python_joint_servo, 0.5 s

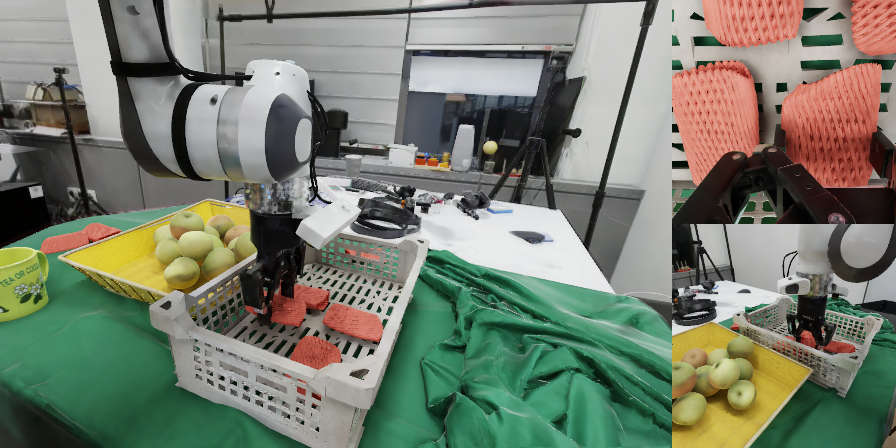R joints -37 26 26 -141 -32 161 -74, 459 -45 53, -1 0 -100, -100 -4 1, 60. Camera 93 -297 357, 86 38 -34, 42 -91 5
arm.servo_j([-0.648, 0.451, 0.453, -2.464, -0.560, 2.804, -1.299])
arm.gripper.move(0.060)

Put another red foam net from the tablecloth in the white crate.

arm.servo_j([-0.602, 0.500, 0.396, -2.443, -0.608, 2.840, -1.265])
arm.gripper.move(0.021)
